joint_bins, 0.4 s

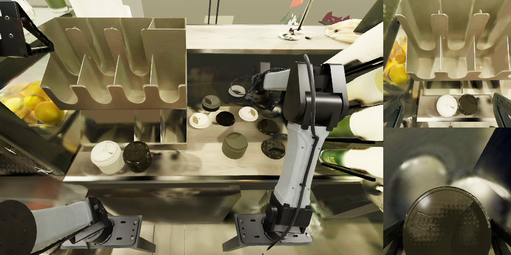R joints -5 125 90 -21 25 31, 525 -368 49, 47 -46 -75, -70 -72 1, 92. L joints 28 69 121 -93 21 17, 207 289 439, 79 0 -61, 1 -100 0, 98. Camera -74 -3 548, 66 -2 -75, -1 -100 1

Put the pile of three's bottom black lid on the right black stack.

130 129 118 130 130 130 219 128 128 128 128 128 128 255
